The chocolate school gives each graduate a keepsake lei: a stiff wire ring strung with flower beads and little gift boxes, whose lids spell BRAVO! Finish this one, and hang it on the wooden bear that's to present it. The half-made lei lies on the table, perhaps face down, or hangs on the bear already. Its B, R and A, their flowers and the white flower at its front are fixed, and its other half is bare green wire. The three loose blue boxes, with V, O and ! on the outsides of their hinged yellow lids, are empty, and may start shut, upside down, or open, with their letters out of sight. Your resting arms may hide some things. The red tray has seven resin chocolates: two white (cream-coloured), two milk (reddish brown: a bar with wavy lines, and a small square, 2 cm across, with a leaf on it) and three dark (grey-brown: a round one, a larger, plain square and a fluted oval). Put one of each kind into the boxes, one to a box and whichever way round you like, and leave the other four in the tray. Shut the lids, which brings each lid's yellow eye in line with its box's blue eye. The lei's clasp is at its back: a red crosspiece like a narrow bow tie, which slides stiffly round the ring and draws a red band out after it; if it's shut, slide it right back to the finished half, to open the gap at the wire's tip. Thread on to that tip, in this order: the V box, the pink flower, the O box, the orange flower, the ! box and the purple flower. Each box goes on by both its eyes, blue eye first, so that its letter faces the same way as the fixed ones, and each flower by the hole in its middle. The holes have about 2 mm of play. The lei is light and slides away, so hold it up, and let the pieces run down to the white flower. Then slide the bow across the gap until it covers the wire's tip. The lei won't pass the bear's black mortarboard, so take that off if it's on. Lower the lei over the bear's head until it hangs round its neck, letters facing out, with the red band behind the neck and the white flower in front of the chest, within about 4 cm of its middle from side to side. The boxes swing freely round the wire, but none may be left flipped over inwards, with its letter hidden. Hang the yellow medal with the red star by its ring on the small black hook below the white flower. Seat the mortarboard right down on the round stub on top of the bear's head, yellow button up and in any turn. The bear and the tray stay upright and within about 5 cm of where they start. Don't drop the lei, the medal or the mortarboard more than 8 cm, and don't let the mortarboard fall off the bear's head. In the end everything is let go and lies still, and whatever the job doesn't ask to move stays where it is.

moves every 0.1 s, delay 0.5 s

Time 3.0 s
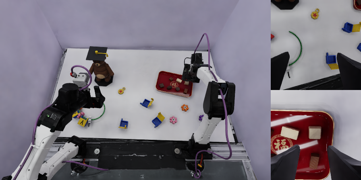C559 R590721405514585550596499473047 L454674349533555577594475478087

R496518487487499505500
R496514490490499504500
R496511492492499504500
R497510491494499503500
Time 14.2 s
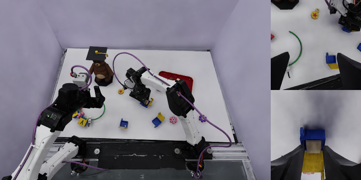C559 R517729369501600500549499587043 L454674349533555577594475478087

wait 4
R501496501
R500491501
R500479501
R501469499
R503459497
R505452495499500500500
R510439490500500502500
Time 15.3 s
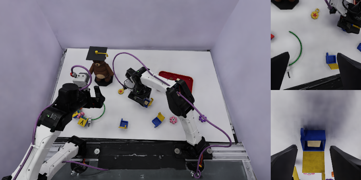C559 R517728369501600501550499587056 L454674349533555577594475478087

R515428485500501505500
R522417477502501509500
R527406474504502513500
R530414473507502519500
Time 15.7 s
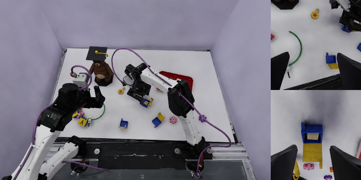C559 R515721371499600502550498587056 L454674349533555577594475478087

R528427474509502524500
R524458477513500530500
R518482483517498535500
R505508495521495537500
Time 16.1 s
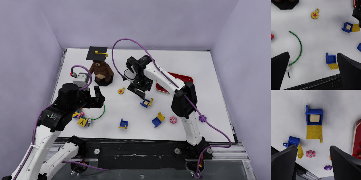C559 R517703369495600503551500586056 L454674349533555577594475478087

R491518510525494538500
R477532525525493532500
R470542533524492527500
R469550535522492522500
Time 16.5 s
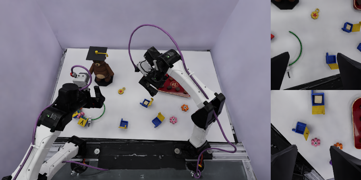C559 R528682360474596513556504583056 L454674349533555577594475478087

R472554532522493519500
R478537527521494517500
R481523524519495514500
R484503521516496512500
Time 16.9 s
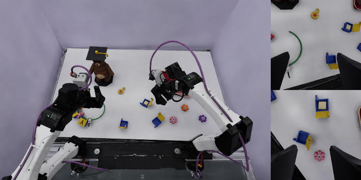C559 R533693355449582526555508583056 L454674349533555577594475478087

R487494517514496509500
R491493511510497506500
R494495507507497504500
R497499503505497503500
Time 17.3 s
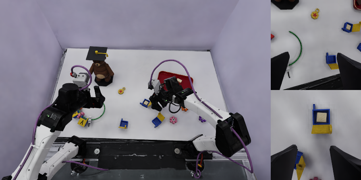C559 R528714359438572532551507586056 L454674349533555577594475478087

R498500502504497502500
R498500501503498502500
R499499502503498501500
R499499501
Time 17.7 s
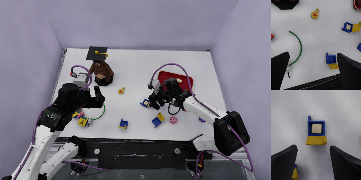C559 R526713363434565537551502586056 L454674349533555577594475478087

hold
hold
hold
R501504500
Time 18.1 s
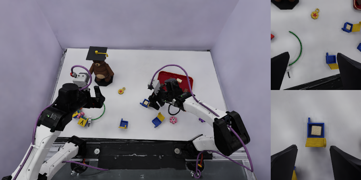C559 R525713363432563537549501587056 L454674349533555577594475478087

R501507500
R501517501
R500526502
R499526503
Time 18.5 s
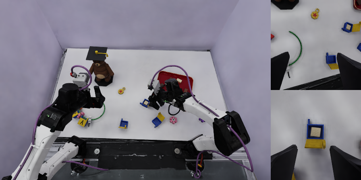C559 R525713364431562537548500588056 L454674349533555577594475478087

R499521504
R498508505
R498501506
R498500503501500501495
R499502502500500500495
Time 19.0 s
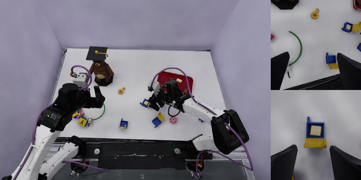C559 R525718363432563537548500588056 L454674349533555577594475478087

R500503500499500500495
R500503500499501499495
R500503500499501499495
R500502500499501500495
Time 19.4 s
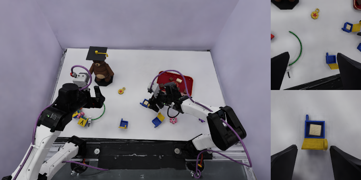C559 R525721364431562538548500588056 L454674349533555577594475478087

R500502500499501500495
R500501500499501500495
R500500500499501500495
R500500500500501500495
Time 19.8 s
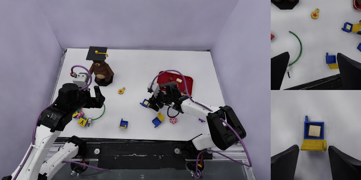C559 R525721364431562538548500588050 L454674349533555577594475478087

R500500500500501500495
R500500500500501500495
R501500501500501500495
R506505497496501495509
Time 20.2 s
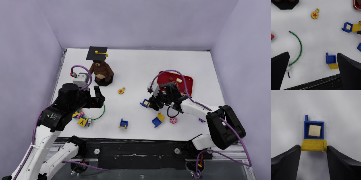C559 R525722364431562537548500588043 L454674349533555577594475478087

R510510493493502490500
R513511489487502482500
R516512486482503474500
R512508488481502470500
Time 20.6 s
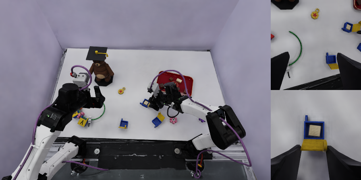C559 R525722364431562538548500588042 L454674349533555577594475478087

R511505489481501468500
R510503489481500467500
R510501490482500467500
R510500489482499467500
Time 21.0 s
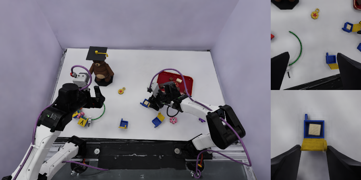C559 R525722364435567536549501587043 L454674349533555577594475478087

R511498488482499467500
R511497488481500467500
R511496488481500467500
R512496487481500467500
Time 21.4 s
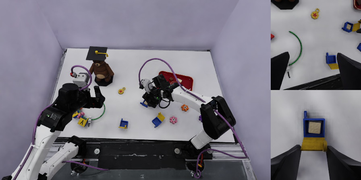C559 R524722365455586525550501586043 L454674349533555577594475478087

R512495486481500467500
R508497488483499471500
R504499492486499475500
R500500496491499483500
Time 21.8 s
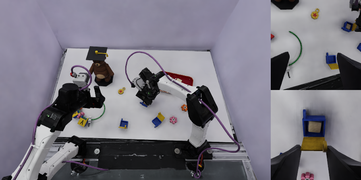C559 R522722367479597512549500587043 L454674349533555577594475478087

R496502500495499490500
R496503499497499494500
R497502499498499496500
R495505500499499497500
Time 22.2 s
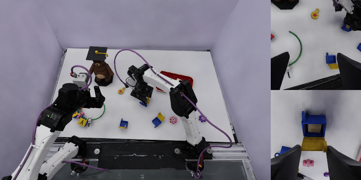C559 R520723368504600498549500587043 L454674349533555577594475478087

R493509501
R492511502
R492513502
R494510500
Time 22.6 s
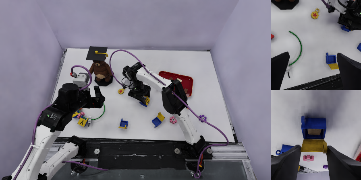C559 R518724369514599493549500587043 L454674349533555577594475478087

R496507498
R498505498
R499503497
R499502497498499498500
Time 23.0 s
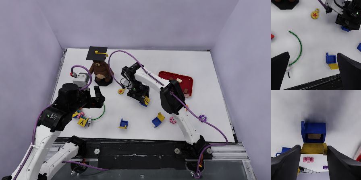C559 R517726370514599493549499587043 L454674349533555577594475478087

R500501497498499498500
R500501496498499498500
R500500496
R500499497
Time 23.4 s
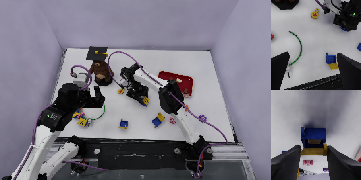C559 R516728371514599493549499587043 L454674349533555577594475478087

R500499497
R501498497
R501497497
R501497497
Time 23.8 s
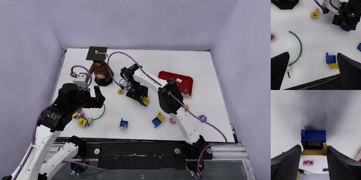C559 R515729371515599493548499587043 L454674349533555577594475478087

R502497498
R502497499
R502498500
R502498500
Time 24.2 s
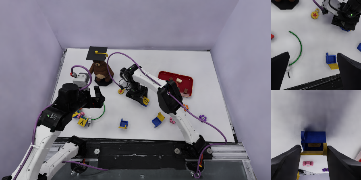C559 R515729371515599493548499588043 L454674349533555577594475478087

R501498501
R501499501
hold
hold
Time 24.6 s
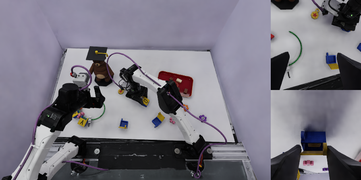C559 R515729370516598493548499588043 L454674349533555577594475478087

hold
hold
R500499501500500500515
R500499501500500500515
R500499500500500500512
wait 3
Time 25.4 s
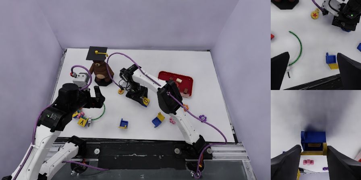C559 R515729370516598492548499588045 L454674349533555577594475478087

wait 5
R501497499
R503494498
R506486496
R508479495
R509476494
R508474495
R506477497
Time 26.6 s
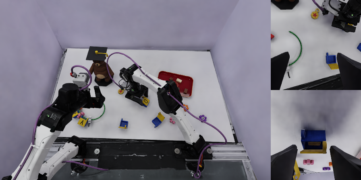C559 R515728370516598492548499588057 L454674349533555577594475478087

R506483498
R505489499
R504491499
R503491499501499502461
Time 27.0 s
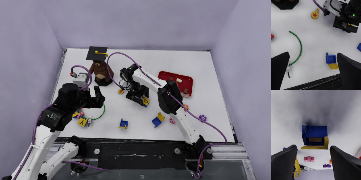C559 R516726369517598491548500588057 L454674349533555577594475478087

R503491499501499502461
R503491500502499502471
R501493502
R499497502
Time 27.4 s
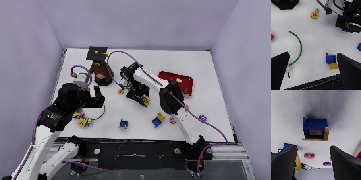C559 R517724368517598491548499588057 L454674349533555577594475478087

R498502502
R498504502
R498508502
R498511501
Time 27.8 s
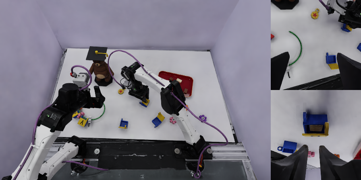C559 R518722368517598492548499588018 L454674349533555577594475478087

R498516501
R498518501
R498518501
R498515501
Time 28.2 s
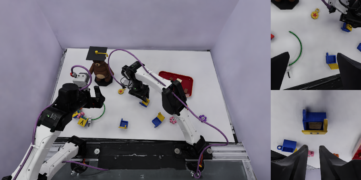C559 R518721368515599493547499588018 L454674349533555577594475478087

R497515501
R497515501
R497516501
R498517500
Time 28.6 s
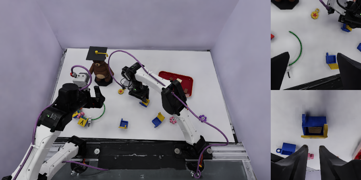C559 R518724368515599493547499588018 L454674349533555577594475478087

R498517500498500498500
R499517499497500497500
R500516498497500497500
R500516497497500497500
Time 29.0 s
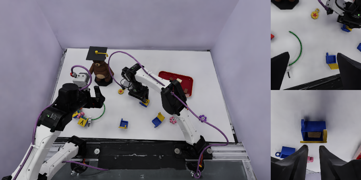C559 R517725369514599494547498588018 L454674349533555577594475478087

R500515498497500497500
R500514498497500497500
R500514498497500497500
R499513498498500498500
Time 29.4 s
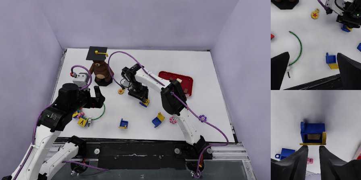C559 R517726369513599495547498588018 L454674349533555577594475478087

R499507499
R499504500
R499504500
R499504500
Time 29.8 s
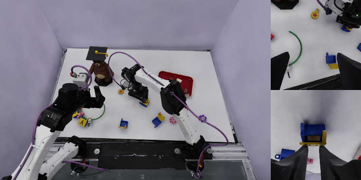C559 R517728369515599494547499588018 L454674349533555577594475478087

R499504500
R499503500
R500503500
R500503500
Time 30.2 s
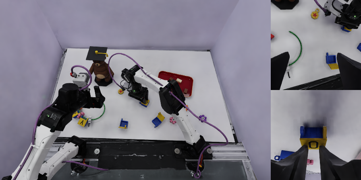C559 R517729369515599493547499588018 L454674349533555577594475478087

R500503499
R501503499
R501503499
R500503499
R501498499
R501494499
R502483500
R502472501
R516467507503500505505
R530463511505500510505
R554467519509499517512
R567466531514498525509
R568469540519497530514
R561475545522494532508
R557482546523491532514
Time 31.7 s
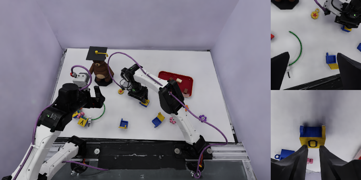C559 R518728369516598492547500588020 L454674349533555577594475478087

R559487544523490532509
R557485543523489531508
R556481543524489530500
R539478536523488524500
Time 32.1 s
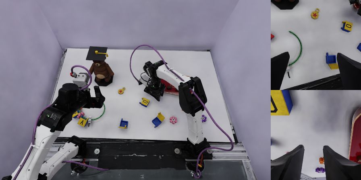C559 R543724374499600496552504585035 L454674349533555577594475478087

R522478527520488519500
R502480516514488513500
R492482510510490509500
R491484507508493506500
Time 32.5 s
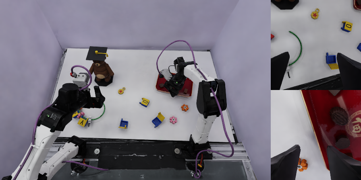C559 R569726386470595511553507584047 L454674349533555577594475478087

R493484506507496505500
R494483506506497504500
R495484506506498504500
R495485505505498503500
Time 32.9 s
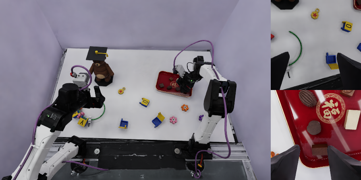C559 R577724391457588519547504588047 L454674349533555577594475478087

R497485505505499502500
R499486504504499501500
R500487504504500500500
R501491503
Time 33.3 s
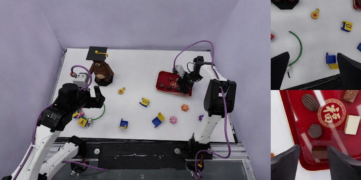C559 R576724391455587519545503589047 L454674349533555577594475478087

R501496500
hold
R501503499
R501503499
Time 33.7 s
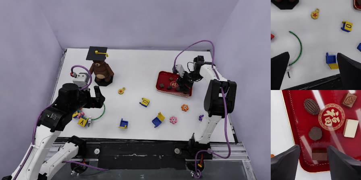C559 R575722392452585521543502590047 L454674349533555577594475478087

R501503499
R501503499
R501503499
R501503499
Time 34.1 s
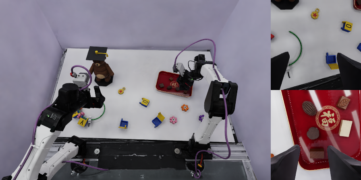C559 R575720393452585523543500590047 L454674349533555577594475478087

R500503499
R501503499
R500504499497500496500
R499506499496500493500
R498509500492501484500
R496515500488501477500
R494520499484502471500
R497522497482503466500
R503521493483504467500
R508517492484505469500
R511512490488505477500
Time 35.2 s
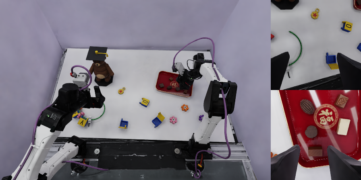C559 R574719394458588522543498590047 L454674349533555577594475478087

R512508491492505483500
R511509490494504489500
R508511492496503492500
R505516495497502494500
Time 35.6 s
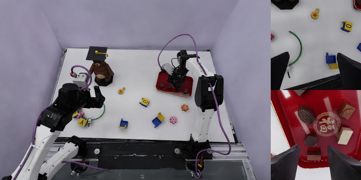C559 R569724396482598509540499592047 L454674349533555577594475478087

R503520495497501495500
R502521495497501496500
R502521494497501496500
R501518493497500497500
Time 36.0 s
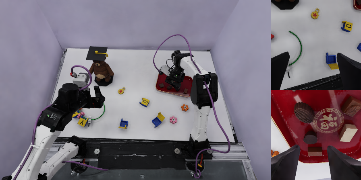C559 R571726395496600503542499591047 L454674349533555577594475478087

R501516493497500497500
R501514492497500497494
R501513492497500497494
R502513492497500497489
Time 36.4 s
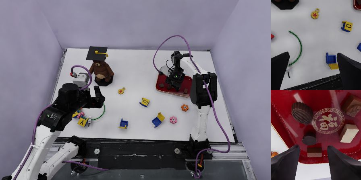C559 R572728396498600503543499590047 L454674349533555577594475478087

R502512492497500497489
R501510493497500497489
R500507496498500497489
R500504499499501498489
